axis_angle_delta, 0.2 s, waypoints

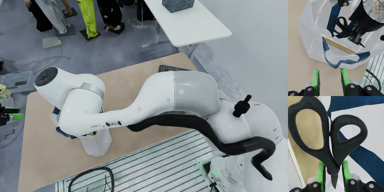R 432 188 154, 1 -1 -100, 0 -100 1, 24. L 467 381 339, 17 -57 -81, -85 -51 17, 33. Camera 133 20 774, 48 -17 -86, -35 -94 -1

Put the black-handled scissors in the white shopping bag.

right position: 0.3 0.2 -1.3; rotation: 0.33 0.90 -0.29 1.2; gripper: 0.0
left position: 0.0 0.0 0.0; gripper: 3.3
